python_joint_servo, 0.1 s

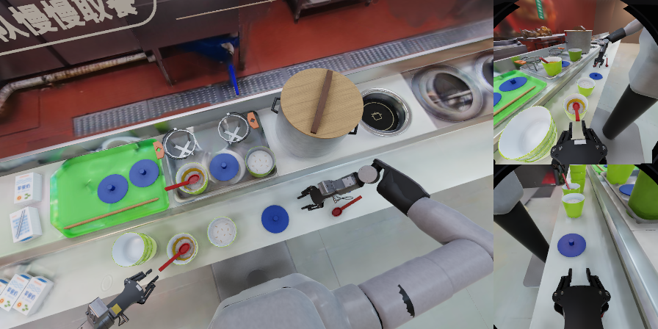R joints 6 84 -41 -93 43 -19 62, 279 -260 -66, 0 80 -61, 100 -4 -5, 35. L joints 75 41 -55 -115 -39 -9 -71, 202 321 22, 44 -75 -50, -87 -50 -1, 24. Camera 187 4 845, 32 -11 -94, -31 -95 0
right.servo_j([0.100, 1.465, -0.716, -1.628, 0.750, -0.334, 1.081])
right.gripper.move(0.035)
left.servo_j([1.313, 0.719, -0.954, -2.010, -0.684, -0.165, -1.240])
left.gripper.move(0.024)

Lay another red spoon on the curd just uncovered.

right.servo_j([0.269, 1.628, -0.895, -1.566, 0.813, -0.365, 1.082])
right.gripper.move(0.036)
